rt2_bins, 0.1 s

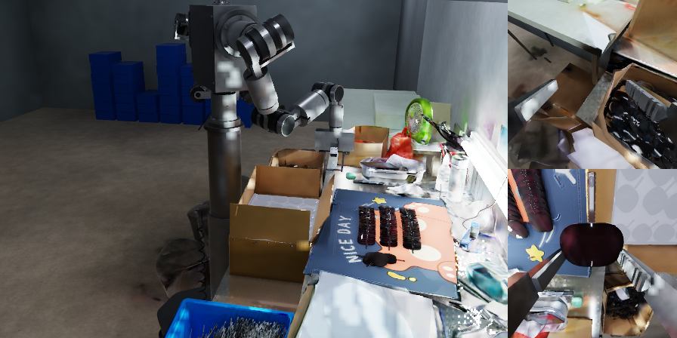R 362 -305 297, 1 0 -100, -83 55 -1, 57. L 509 433 291, 75 1 -67, -1 -100 -3, 78. Base. Camera -557 -1800 923, 34 87 -34, 93 -37 0

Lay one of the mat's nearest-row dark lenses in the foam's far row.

0 114 139 119 129 128 129 105 128 128 128 128 128 128 0 128 128 128
